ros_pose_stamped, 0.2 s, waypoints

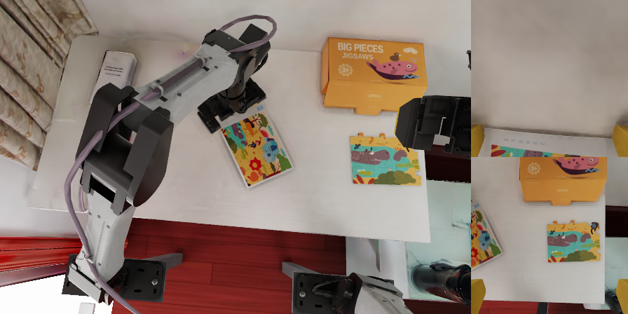R 271 -280 311, 47 1 -88, 2 -100 -1, 94. L 387 23 12, 0 0 -100, 64 -77 0, 94. Camera 97 -7 698, 26 2 -97, 8 -100 0
right_pose: {position: {x: 0.2708, y: -0.2798, z: 0.3106}, orientation: {x: -0.971, y: -0.008, z: -0.240, w: 0.006}}
right_gripper: {position: 0.0940}
left_pose: {position: {x: 0.3875, y: 0.0232, z: 0.0125}, orientation: {x: 0.941, y: 0.339, z: -0.002, w: 0.001}}
left_gripper: {position: 0.0937}

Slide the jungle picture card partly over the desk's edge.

right_pose: {position: {x: 0.2709, y: -0.2798, z: 0.3107}, orientation: {x: -0.971, y: -0.008, z: -0.241, w: 0.006}}
left_pose: {position: {x: 0.3894, y: -0.0017, z: 0.0115}, orientation: {x: 0.966, y: 0.260, z: -0.002, w: 0.000}}
left_gripper: {position: 0.0940}
